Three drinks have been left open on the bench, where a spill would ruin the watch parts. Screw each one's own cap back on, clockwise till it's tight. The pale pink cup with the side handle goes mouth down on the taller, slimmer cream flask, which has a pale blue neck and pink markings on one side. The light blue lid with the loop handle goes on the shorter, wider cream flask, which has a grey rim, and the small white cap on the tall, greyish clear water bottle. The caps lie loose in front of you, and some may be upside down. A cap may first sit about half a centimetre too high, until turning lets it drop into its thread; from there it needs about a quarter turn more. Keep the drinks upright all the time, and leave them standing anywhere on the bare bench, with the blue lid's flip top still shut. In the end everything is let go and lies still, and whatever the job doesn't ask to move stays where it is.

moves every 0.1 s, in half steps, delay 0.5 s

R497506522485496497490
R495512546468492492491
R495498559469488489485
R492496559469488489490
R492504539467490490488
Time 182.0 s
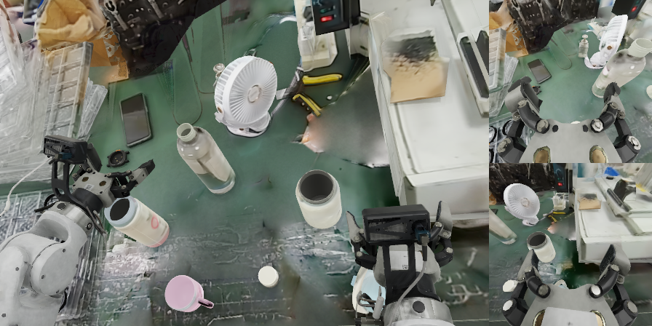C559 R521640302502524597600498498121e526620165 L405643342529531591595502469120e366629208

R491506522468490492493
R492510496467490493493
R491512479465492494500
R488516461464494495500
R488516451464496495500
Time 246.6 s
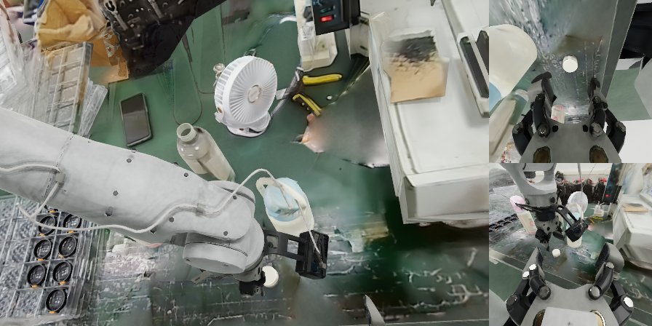C559 R493642267464504593593501536105e573587193 L465673287499600500484500401063e406558298

hold
hold
hold
hold
hold
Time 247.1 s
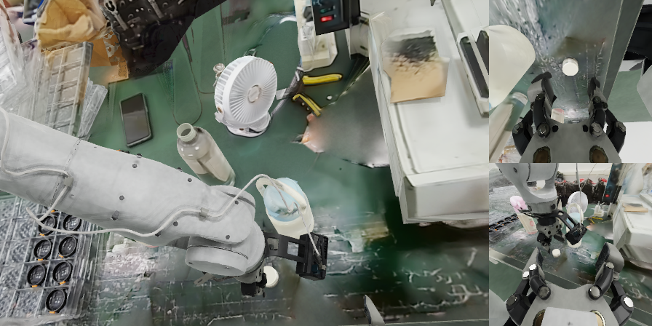C559 R493642267464504593593501536105e573587193 L465676287500600500485500401063e406560298

hold
L498524501
L498546501
L493552498
L496546498
L497534500500500503492
L499524498498500501492e494532499
L499512498500500500460e491522502
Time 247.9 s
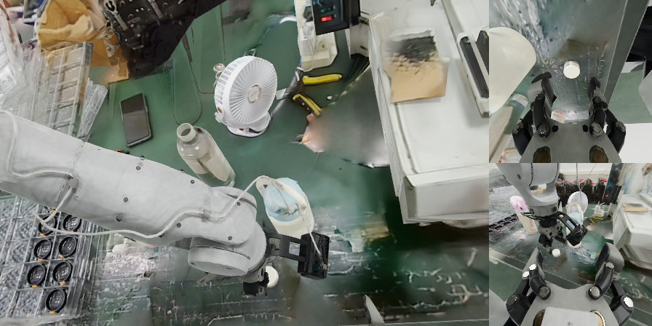C559 R493642267464504593593501536105e573587193 L465680287501600501485501401063e407563297

L499504496497498500460
L499500498500500500460
L500500500500500500463
L499500498500500500463
L499500498498500501463
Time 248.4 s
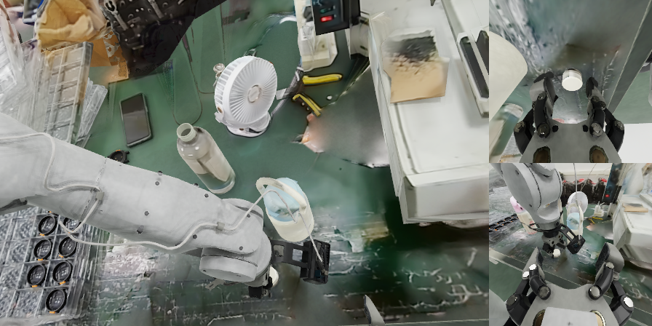C559 R493642267464504593593501536105e573587193 L465688287500600501485501401043e408569297

hold
hold
L500482500
L500466500
L493444508502498503490
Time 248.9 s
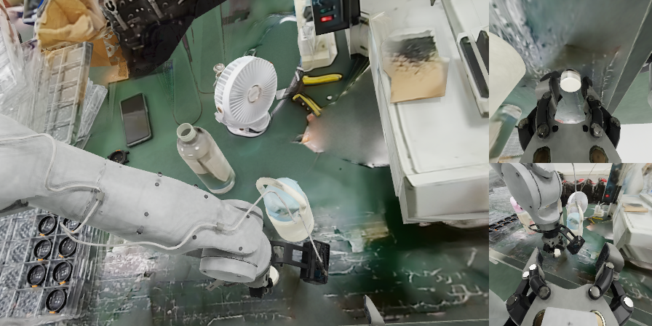C559 R493642267464504593593501536105e573587193 L465688287500600501485501401038e408570297

L484432512504496505490
L484428515504498505490e470458507
R480504510500492500500 L479430519505498506490e469462506
R457510520499486498500 L475432519506496508490
R453512528502486499500 L471432522504494509490
